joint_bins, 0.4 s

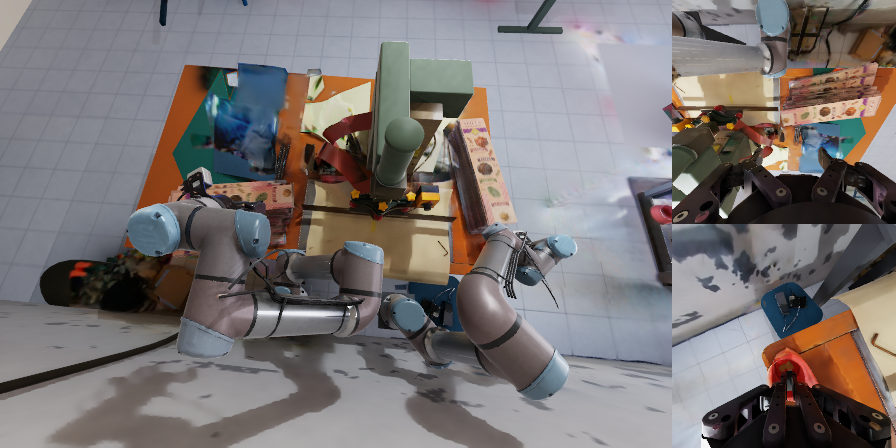R joints -135 -100 -116 -55 90 -21, 255 -680 91, 0 0 -100, 39 92 0, 10. L joints -2 -49 -78 -142 61 89, 265 289 572, 50 -1 -87, 1 100 0, 87. Camera 46 -2 1182, 28 6 -96, 9 -100 -3

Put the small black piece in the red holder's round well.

128 126 127 131 128 128 0 128 128 128 128 128 128 254
